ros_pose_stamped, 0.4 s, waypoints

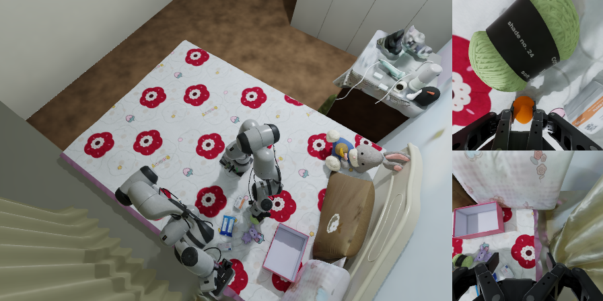R 352 -359 432, 48 0 -88, -1 -100 -1, 90. L 253 138 25, -18 18 -97, -76 -65 3, 32. Camera 296 -279 1729, -24 32 -91, 80 60 0
right_pose: {position: {x: 0.3518, y: -0.3589, z: 0.4324}, orientation: {x: -0.968, y: 0.005, z: -0.250, w: 0.003}}
right_gripper: {position: 0.0896}
left_pose: {position: {x: 0.2527, y: 0.1384, z: 0.0248}, orientation: {x: -0.899, y: 0.418, z: 0.122, w: 0.042}}
left_gripper: {position: 0.0321}

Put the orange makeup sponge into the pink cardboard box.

left_pose: {position: {x: 0.2714, y: 0.1341, z: 0.0852}, orientation: {x: -0.896, y: 0.425, z: 0.118, w: 0.043}}
left_gripper: {position: 0.0001}
